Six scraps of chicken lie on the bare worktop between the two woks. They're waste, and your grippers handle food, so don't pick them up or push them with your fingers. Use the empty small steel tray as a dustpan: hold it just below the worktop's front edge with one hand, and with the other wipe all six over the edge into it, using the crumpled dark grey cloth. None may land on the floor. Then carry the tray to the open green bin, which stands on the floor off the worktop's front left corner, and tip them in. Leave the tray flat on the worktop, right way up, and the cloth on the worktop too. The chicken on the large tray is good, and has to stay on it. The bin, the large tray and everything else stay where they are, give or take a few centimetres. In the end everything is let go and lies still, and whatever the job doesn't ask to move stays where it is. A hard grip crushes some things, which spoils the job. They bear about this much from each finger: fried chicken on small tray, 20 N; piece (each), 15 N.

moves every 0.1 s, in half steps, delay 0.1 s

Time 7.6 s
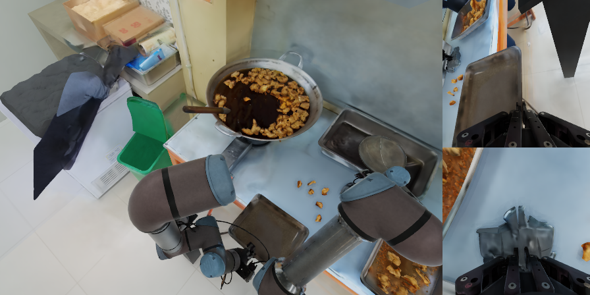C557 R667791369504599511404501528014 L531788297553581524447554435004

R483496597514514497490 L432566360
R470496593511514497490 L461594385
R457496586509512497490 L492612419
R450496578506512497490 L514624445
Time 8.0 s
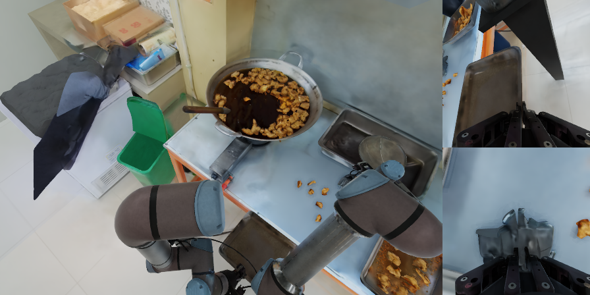C557 R665791380506598516406500534014 L524795280553581524447554435004

R443498574506510497490 L529604478
R441498568504510499490 L538582505
R442498561504508499490 L541552525
R445498556501508499490 L540532536
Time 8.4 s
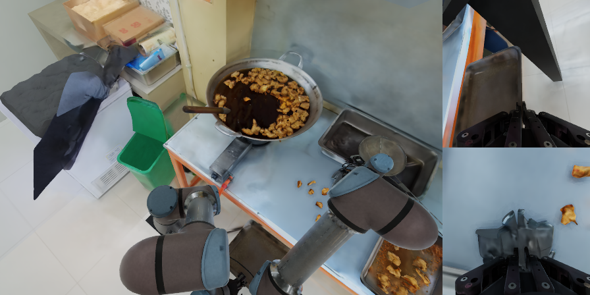C557 R658790389508598518408500538014 L527807278553581524447554435004

R461498540 L531516532
R474498528 L521508524
R486498517 L511504517
R493498510 L505502511
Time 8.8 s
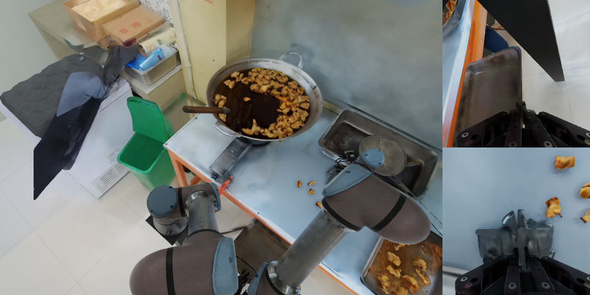C557 R653790393508598518408501540014 L531809281553581524447554435004

R499498504 L501502507
L501502504
R504500499
R504500499
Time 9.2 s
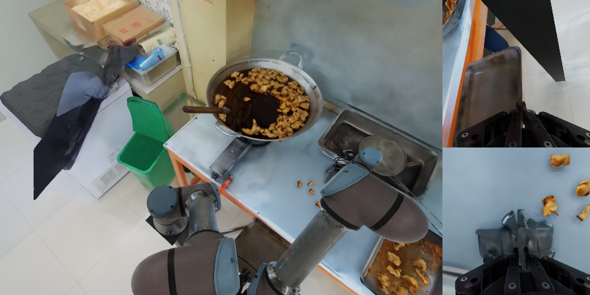C557 R653790394509598518409501541014 L531809281553581524447554435004

R504500499
R504500499
R504500499
hold
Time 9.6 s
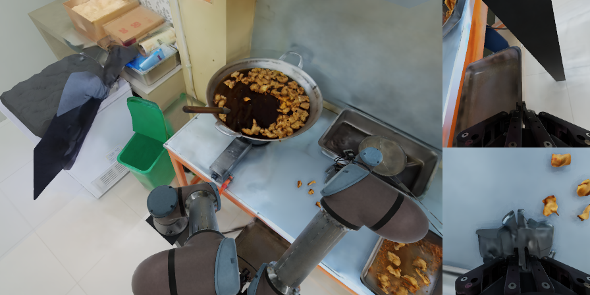C557 R653790394509598518409501540014 L531810282553581524447554435004

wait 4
R492498494493500504490
R486496488484500507490
R471496473477500511490
R458496457470500512490
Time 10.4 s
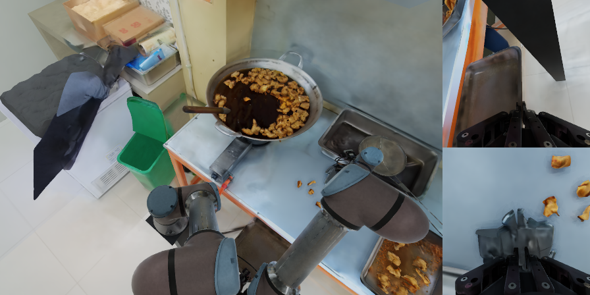C557 R653790393507599514409500540013 L531810282553581524447554435004

R447496440472500511490
R438498427474500511490
R429498415480500508490
R423500405486500505490
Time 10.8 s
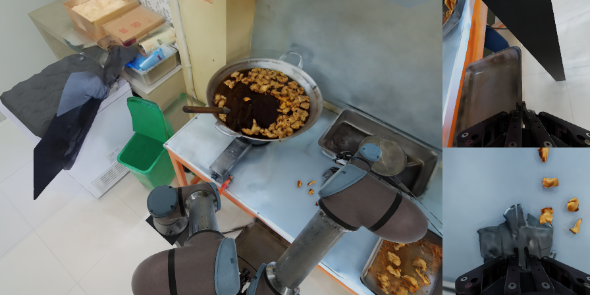C557 R646790386502600503409500540013 L531810281553581524447554435004

R418498401490500504490
R418498398
R417498397
R417498397
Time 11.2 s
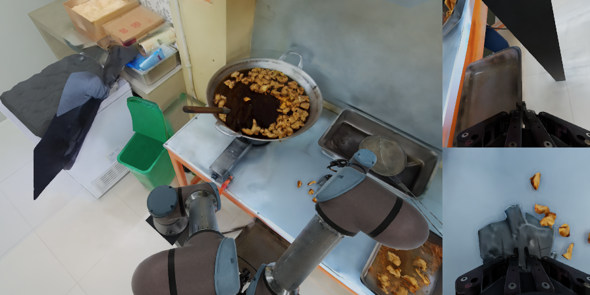C557 R637790374500600499409500540013 L531810281553581524447554435004

R416498398
R414498399
R411498402
R407498404
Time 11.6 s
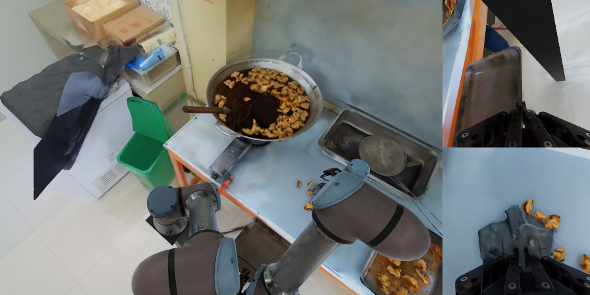C557 R627790362500600499409500540013 L531810281553581524447554435004

R403498408
R398498412
R398498415
R397498416
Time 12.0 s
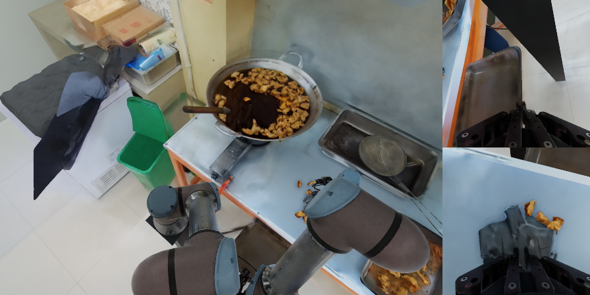C557 R617790353500600499409500540013 L531810281553581524447554435004

R395498417
R395498417
R395498417
R395498417
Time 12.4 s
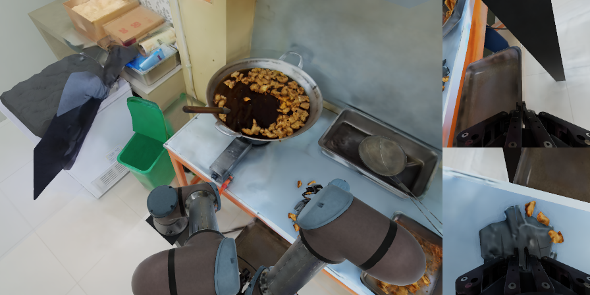C557 R603790342500600499409500540013 L531810281553581524447554435004

R395498417
R395498417
R404498423
R412500429
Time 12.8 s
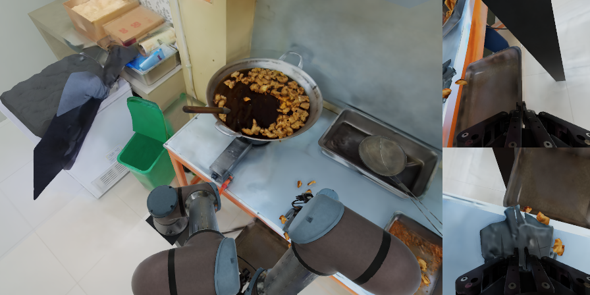C557 R590790332500600499409501540013 L531810281553581524447554435004

R454500461
R495500489
R548500526
R588498554
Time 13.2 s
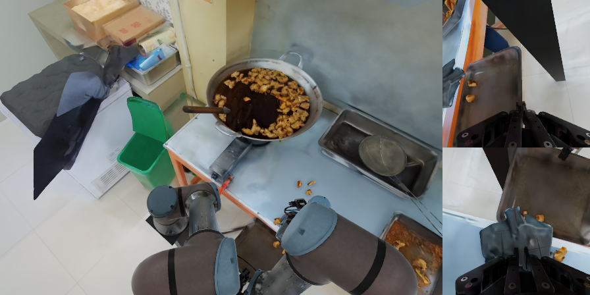C557 R586790328500600499409501540013 L531810281553581524447554435004

R622500574
R643500587
R654500596
R661500601
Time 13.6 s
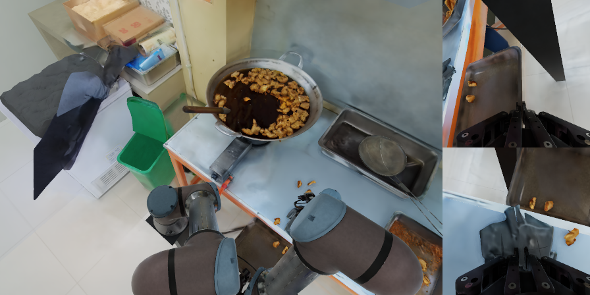C557 R600790337500600499409501540013 L531810281553581524447554435004

R661500606
R659500610501500499490
R653498619504500499490
R649498626506500497490
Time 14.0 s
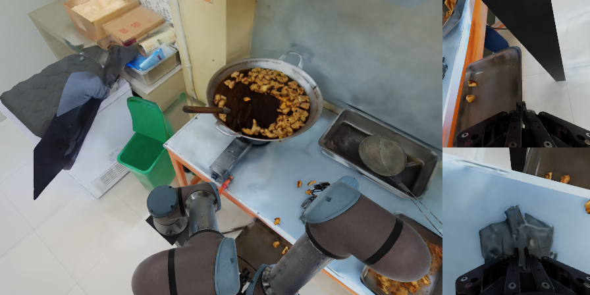C557 R619790351500600500409501540013 L531810281553581524447554435004

R640498634507500496490
R635498642510500496490
R626498648510500496490
R619498652510500496490
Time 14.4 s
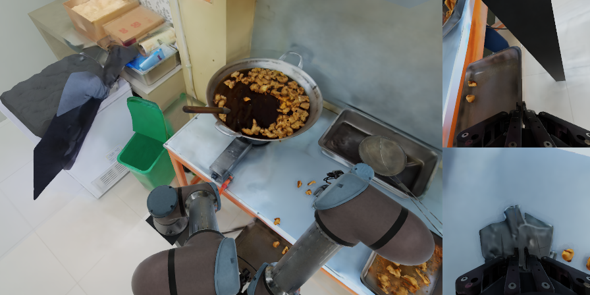C557 R636790367502600503409501540013 L531810281553581524447554435004

R593498654510500496490
R568498657509500497490
R521498649507500496490
R486498641
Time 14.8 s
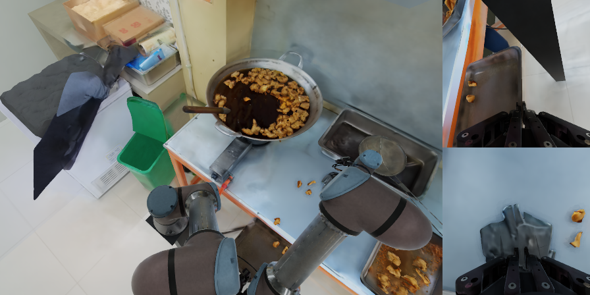C557 R648790386504600507409500541013 L531810281553581524447554435004

R451498622
R429500608
R415500596
R406500587
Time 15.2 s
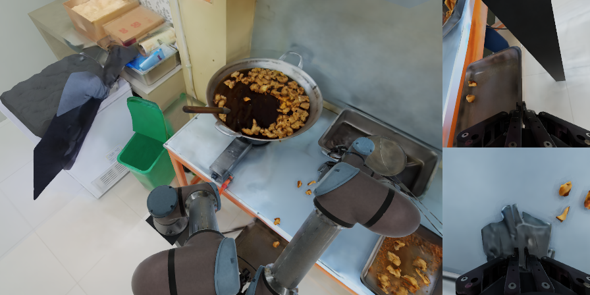C557 R642789400505600509409501541013 L531810281553581524447554435004

R411500578
R417500569
R440500547
R460502530
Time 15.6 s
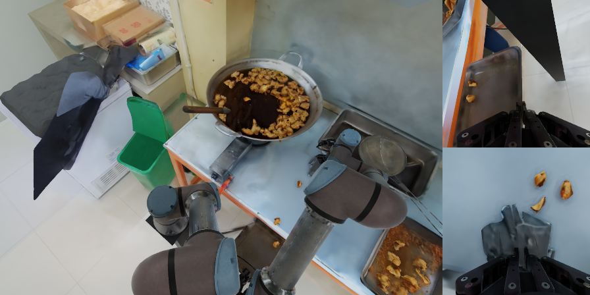C557 R632789410505600509409501541013 L531810281553581524447554435004

R477502517
R487502507
R494500503
R496500501
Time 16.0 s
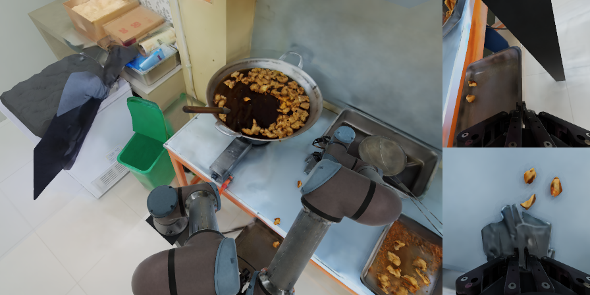C557 R629789412505600509409501541013 L531810281553581524447554435004

hold
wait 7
R492500497499492501490
R480502494499482501490
R465502489494474503490
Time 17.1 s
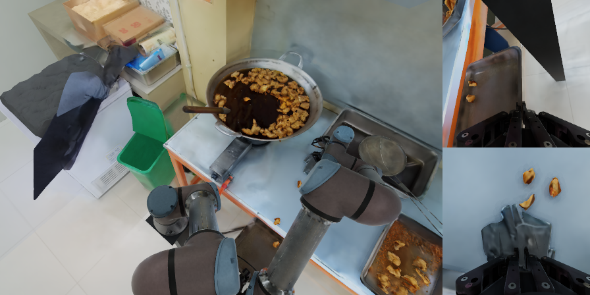C557 R629790412505600508408501539013 L531810281553581524447554435004

R451502486493466504490
R441500471490470504490 L493500507
R433500454487476504490 L486500511
R428500436487484504490 L480500517
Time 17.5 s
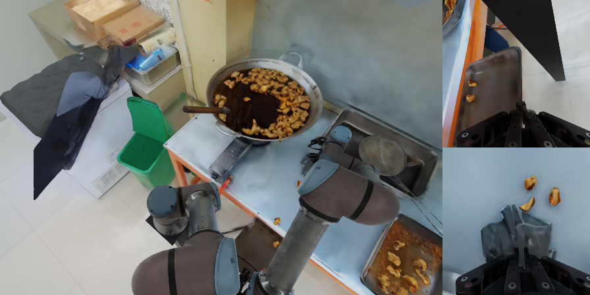C557 R623790409502600505404501527013 L531810282553581524447554435004

R426500424487492504490 L476500518
R424500412490496501490 L480500514
R422498408493498501490 L486500511
R421498404 L491500506
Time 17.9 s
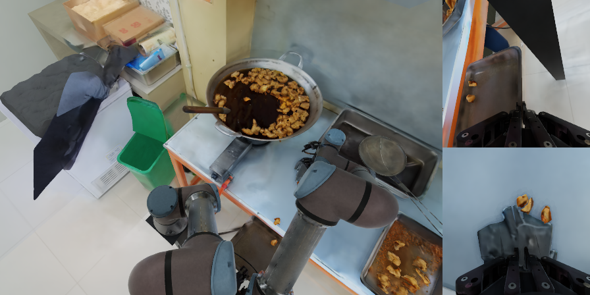C557 R614791400501600500403501524013 L528809284553581524447554435004

R421498401 L496500504
R420498400
R421498398
R421496398
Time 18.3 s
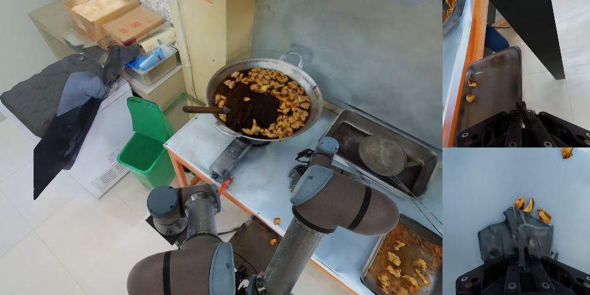C557 R605791388501600499403501524013 L528809284553581524447554435004

R421496398
R421496398
R421496401
R421498401
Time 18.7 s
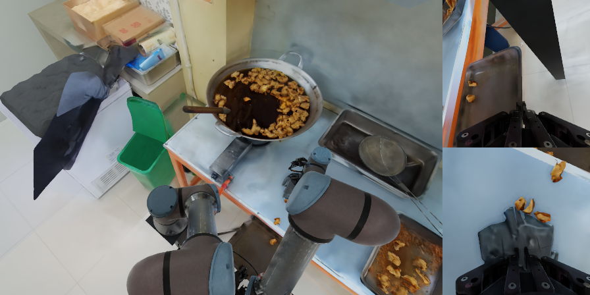C557 R595790376501600499403501524013 L528809284553581524447554435004

R421498401
R421498398
R421498398
R421498398
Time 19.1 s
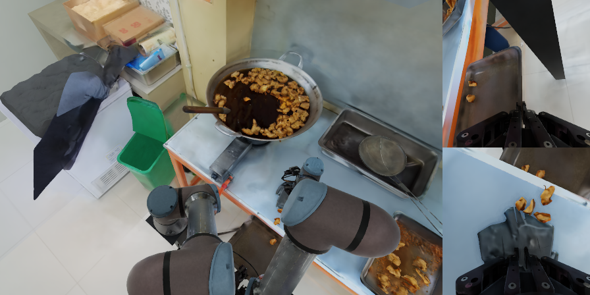C557 R586790364501600499403501524013 L528809284553581524447554435004

R421498398
R420498400
R420498400
R420498400
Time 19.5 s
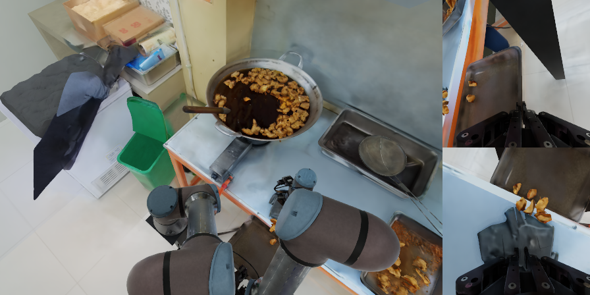C557 R576790352501600499403501524012 L528809284553581524447554435004

R421498398
R428498408
R435498415
R473498449
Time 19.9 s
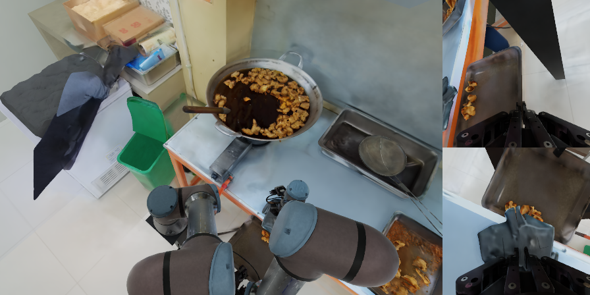C557 R567790340501600499403501524012 L528809284553581524447554435004

R509498480501502501490
R555498514501504501490
R590498538501506501490
R614498554500508500490
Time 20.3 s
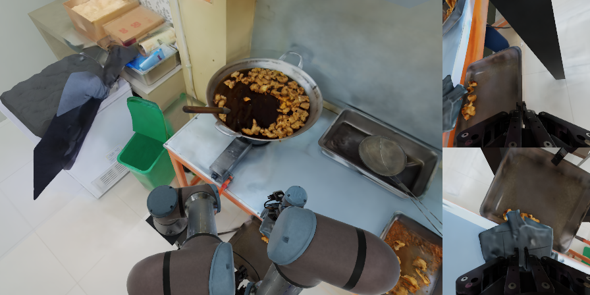C557 R569790338500600499403501525012 L528809284553581524447554435004

R626500562500508500490
R618500559500506500490
R607500553
R576500535
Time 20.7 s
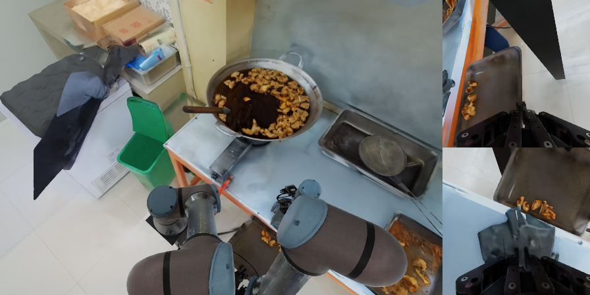C557 R582790344500600499404500527012 L528809284553581524447554435004

R549500522
R528500512
R514498506
R507498504
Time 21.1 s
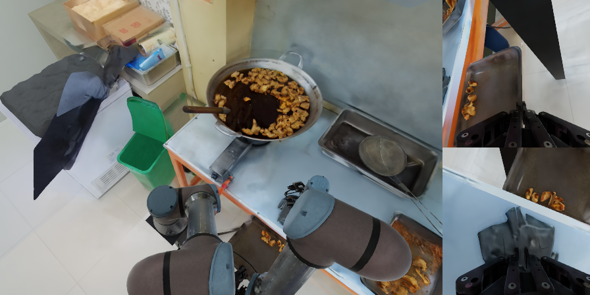C557 R589790348500600499404500528012 L528809284553581524447554435004

R504498501
R500500500
hold
hold
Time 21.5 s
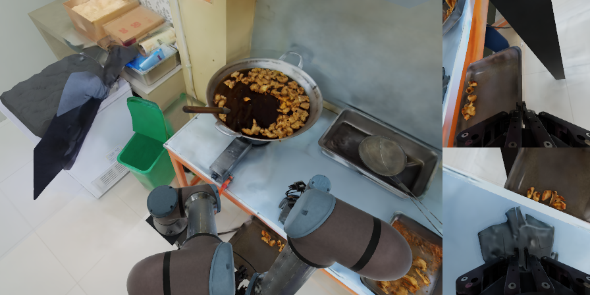C557 R589790348500600499404500528012 L528809284553581524447554435004

hold
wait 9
R501500501500502500522 L479500495
R501500501500502500522 L458500491
R504474499500502500522 L438480490
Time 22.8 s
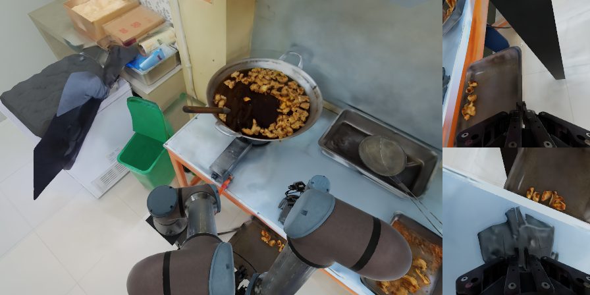C557 R589790348500600499404500528012 L527809284553581524447554435004

R506446497500502500522 L422460492501500499496
R533414474500500500513 L428416503506500497496
R560390453 L439380514507500496496
R602394418500500500506 L464350538509500494496
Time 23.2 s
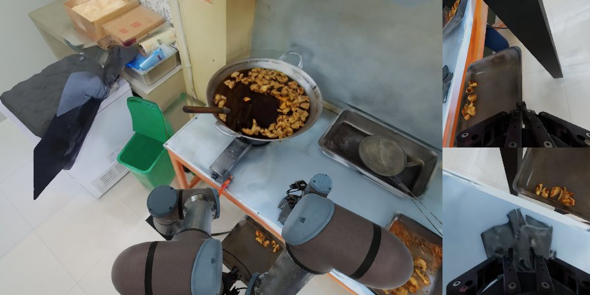C557 R591783347500600499404500529034 L518803283554580525447555435004

R634404391500500500506 L486334558509500494496
R658418370500500500508 L527342591504500496496
R671428357500500500507 L563356617
R677432352500500500507 L594372640
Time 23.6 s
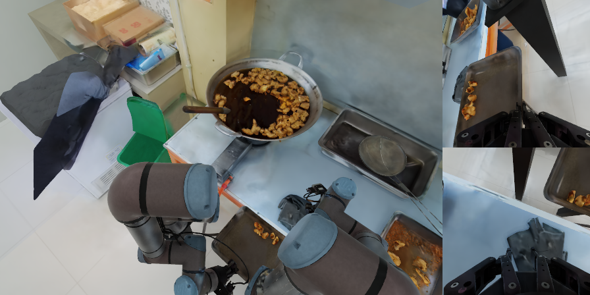C557 R608772334500600499404500529040 L518784290555579527449558437004

R680434346500500500507 L613384655
R675438350500500500507 L624382655
R670440353500500500507 L629376654
R647448375501500499505 L628354630
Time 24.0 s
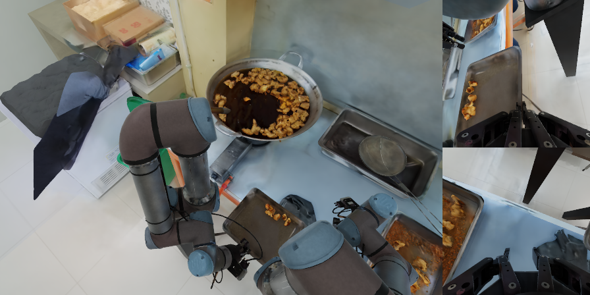C557 R629765316500600499404500529047 L532769308555579527448558437004

R624456395501500499505 L624332606
R583468428 L612306573
R553480454 L601286550
R529488475 L579270538
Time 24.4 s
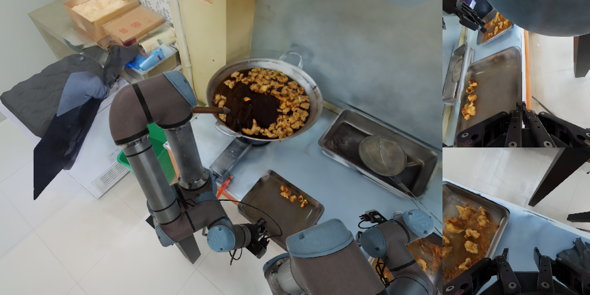C557 R643760305500600499404500529052 L546749319556579527449558437004

R514494489 L559260532
R507496496 L530260551
R504496499 L506262572
L478282607
